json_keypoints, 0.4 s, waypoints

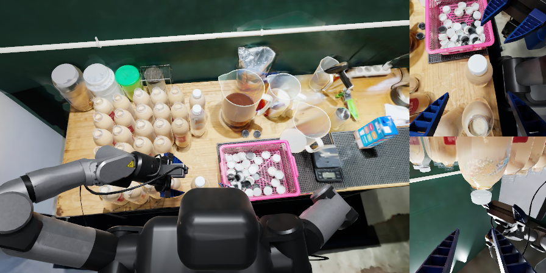R 194 -46 252, 69 69 20, -70 71 -1, 50. L 237 78 257, -2 -61 -80, -100 4 0, 89. Camera 37 -1 1144, 38 -1 -92, -2 -100 0
{"right": {"points": [110.6, -129.0, 228.0, 218.7, -71.3, 252.7, 169.2, -21.2, 251.8]}, "left": {"points": [239.9, 150.6, 352.1, 182.4, 80.1, 256.6, 291.7, 75.8, 256.7]}}

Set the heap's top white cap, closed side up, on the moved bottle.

{"done": true}
